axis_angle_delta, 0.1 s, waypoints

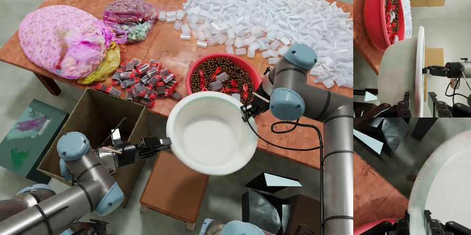R 450 -268 238, -8 16 -98, -43 88 18, 24. L 327 12 243, 37 -92 -15, 6 -13 99, 32. Camera 51 -22 1014, 44 1 -90, 6 -100 2

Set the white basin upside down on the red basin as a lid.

right position: 0.0 0.0 -0.1; rotation: -0.42 0.91 0.06 0.3; gripper: 0.0
left position: 0.4 -0.7 0.2; rotation: -0.10 -0.97 0.21 1.0
